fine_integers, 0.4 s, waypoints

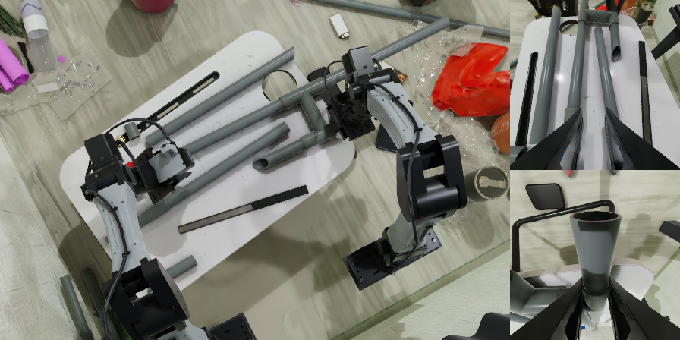R 304 -255 18, 0 26 -97, -100 3 1, 33. L 373 96 80, -1 -69 -72, -100 -2 4, 32. Camera 151 42 1285, 12 -7 -99, -46 -89 0
30388,-25528,1752,-20522,21115,2835,3323,37309,9638,7967,17991,-17291,6849,3207

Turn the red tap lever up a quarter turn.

30374,-25530,1752,-20513,21122,2819,0,43691,23349,6537,17446,-17717,7167,3104
